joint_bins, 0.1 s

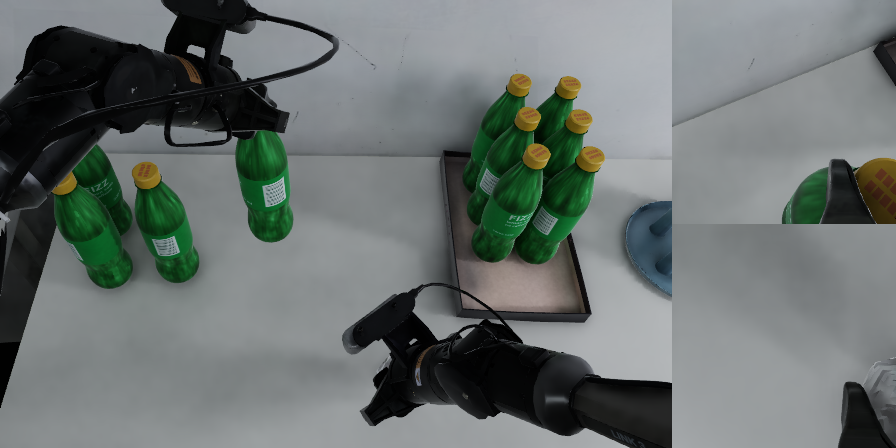R joints 39 89 -34 -1 19 2, 228 -119 46, 27 20 -94, 60 -80 0, 27. L joints -28 102 -101 -5 49 -1, 433 41 300, 58 -40 -70, -48 -87 10, 28. Camera 2 -8 721, 56 -6 -83, -4 -100 5

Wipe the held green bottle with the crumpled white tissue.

128 132 130 128 122 128 53 135 131 131 128 123 127 0
